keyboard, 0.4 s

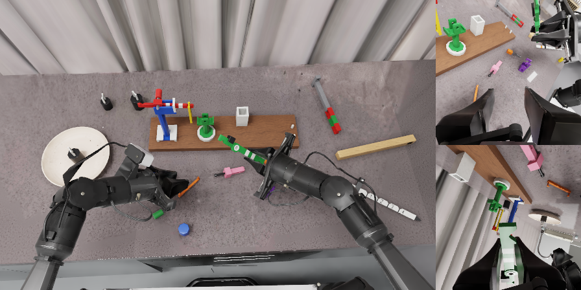R 78 667 307, -68 46 57, -47 32 -82, 16. L -95 664 240, 71 61 35, 65 -38 -66, 39. Camera 852, 0 89 45, 100 0 0

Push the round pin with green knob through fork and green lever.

R> x16 L> a28 f39 s19 i4 e3 j10
